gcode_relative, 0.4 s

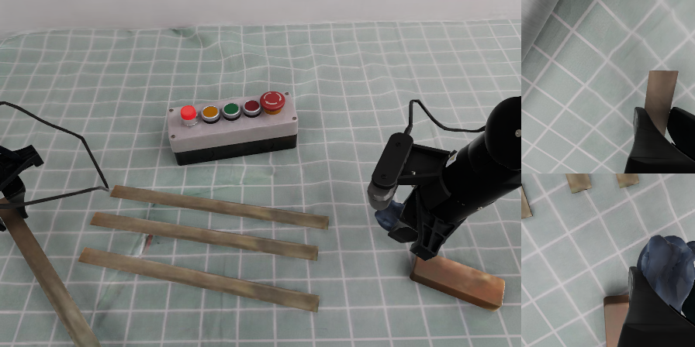R 295 -135 54, 16 28 -95, 86 -52 -1, 28. L 329 369 53, 1 5 -100, 64 -77 -3, 21. Camera 30 31 517, 60 2 -80, -2 -100 -3

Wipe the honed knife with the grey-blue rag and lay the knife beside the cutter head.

T1 G91 G1 X37.2 Y-35.9 Z-2.1 A-0.6 B0.0 C-6.7 S22.2
T2 G91 G1 X36.6 Y34.2 Z-4.3 A-0.5 B0.0 C-16.5 S0.0
